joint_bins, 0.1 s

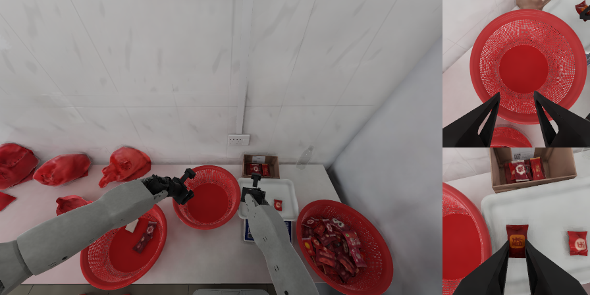R joints 3 1 18 95 -41 -50 -52, 529 -89 131, 48 -12 -87, -23 -97 0, 27. L joints 30 60 -63 -103 52 41 4, 517 218 190, 35 -35 -87, -71 -71 0, 61. Torso joints -113. Base. Camera 159 61 912, 66 0 -75, 0 -100 0

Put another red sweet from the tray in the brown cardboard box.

122 126 127 122 127 126 131 63 128 128 128 128 128 128 128 172 128 128 128 128
